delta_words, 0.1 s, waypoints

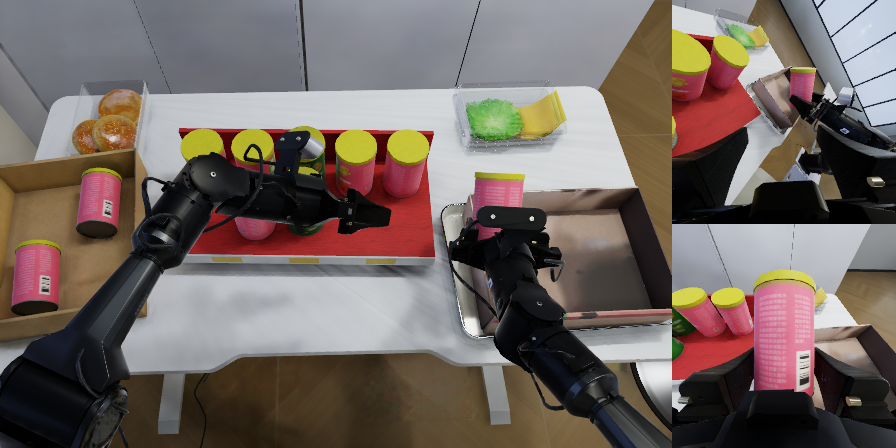R 233 660 357, 11 53 84, 99 -5 -9, 68. L 31 598 348, 83 53 15, 52 -68 -51, 90. Camera 846, 0 88 48, 100 0 0

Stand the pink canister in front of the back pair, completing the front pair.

R left 45 up 4 near 32 tipaway 4 ccw 17 tipright 7 close 5 L right 40 up 5 near 20 tipnear 7 cw 3 tipright 3
